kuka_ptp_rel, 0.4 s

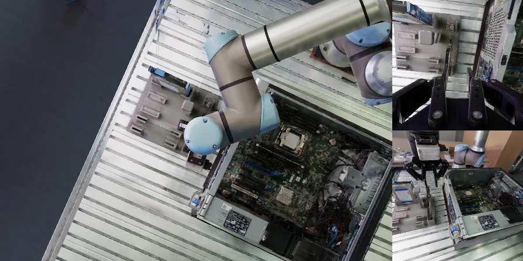R joints 43 -86 104 -106 -93 128, 425 -275 215, -6 0 -100, -11 99 0, 32. Camera 481 -278 1494, -4 -2 -100, -40 92 0

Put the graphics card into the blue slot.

PTP_REL {A1 -0.60, A2 1.48, A3 0.76, A4 -2.16, A5 0.14, A6 2.13}
GRIP(32.3)
